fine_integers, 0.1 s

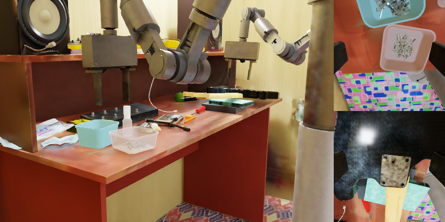R 529 -460 149, 4 10 -99, -98 -19 -5, 94. L 466 439 148, -3 1 -100, 2 -100 -1, 94. Camera -222 1051 285, 62 -77 -19, -78 -63 0
52853,-45982,14865,-23544,19275,510,9379,46624,43855,14811,-31352,-287,452,9399

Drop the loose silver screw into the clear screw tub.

53118,-44910,14668,-22816,20314,1338,9380,46605,43850,14811,-31345,-276,463,9399
